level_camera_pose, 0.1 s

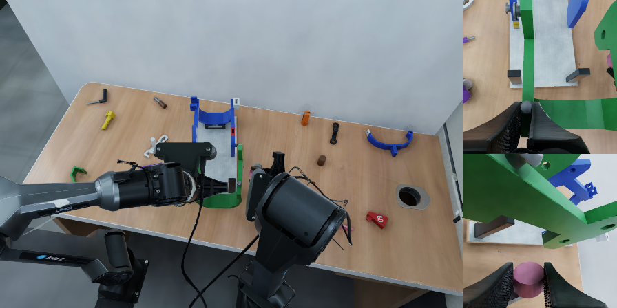R 63 735 445, -48 49 72, 15 -77 62, 29. L -76 684 384, 11 88 47, 99 -9 -6, 11. Camera 807, 1 82 57, 100 -1 0
R516684361452549572515423562029 L481671346511588547599491494011

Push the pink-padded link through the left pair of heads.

R516684361452549572515423562000 L478674347502588548600498499000
